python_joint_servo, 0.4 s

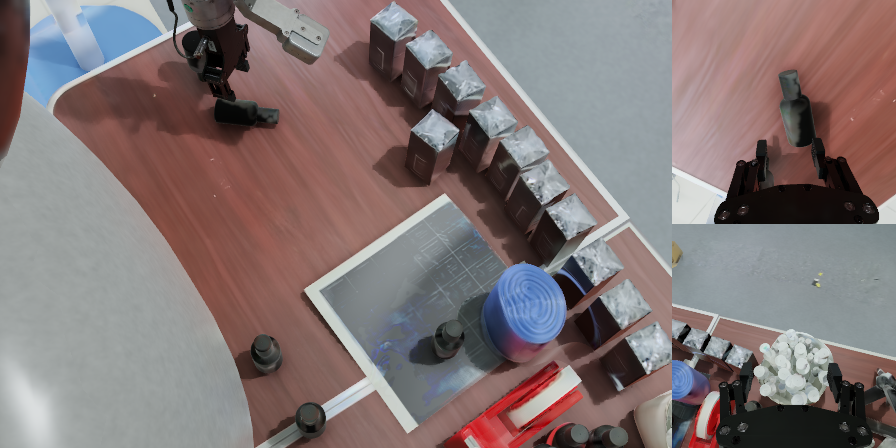R joints -1 8 26 -115 -26 52 61, 467 -327 315, 79 23 -57, 27 -96 -2, 69. L joints -27 67 62 -94 -23 49 -35, 316 369 85, 5 -5 -100, -78 -62 -1, 41. Camera 125 -184 974, 20 32 -93, 85 -53 0
right.servo_j([-0.016, 0.145, 0.453, -2.014, -0.450, 0.905, 1.072])
right.gripper.move(0.069)
left.servo_j([-0.466, 1.175, 1.078, -1.634, -0.408, 0.859, -0.616])
left.gripper.move(0.041)

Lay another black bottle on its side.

left.servo_j([-0.386, 1.060, 1.029, -1.543, -0.512, 0.969, -0.455])
left.gripper.move(0.069)
